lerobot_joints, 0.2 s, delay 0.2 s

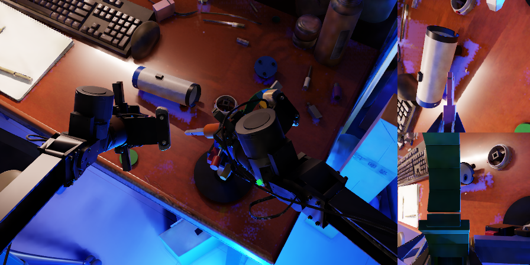R joints 41 89 75 -22 13 73, 377 -29 205, 72 35 -60, -31 -61 -73, 28. L joints -16 95 67 -13 11 74, 441 140 130, 63 -38 -68, -75 -6 -66, 8. Camera 2 -4 879, 48 4 -88, 2 -100 -3
{"right_j1.pos": 41.3, "right_j2.pos": 89.5, "right_j3.pos": 74.7, "right_j4.pos": -21.7, "right_j5.pos": 12.7, "right_j6.pos": 73.4, "right_grip.pos": 32, "left_j1.pos": -16.4, "left_j2.pos": 95.1, "left_j3.pos": 67.0, "left_j4.pos": -13.4, "left_j5.pos": 11.0, "left_j6.pos": 74.3, "left_grip.pos": 10}

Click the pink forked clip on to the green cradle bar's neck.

{"right_j1.pos": 41.2, "right_j2.pos": 89.7, "right_j3.pos": 74.7, "right_j4.pos": -21.7, "right_j5.pos": 11.9, "right_j6.pos": 73.6, "right_grip.pos": 0, "left_j1.pos": -16.8, "left_j2.pos": 93.6, "left_j3.pos": 69.3, "left_j4.pos": -14.3, "left_j5.pos": 16.6, "left_j6.pos": 92.0, "left_grip.pos": 0}
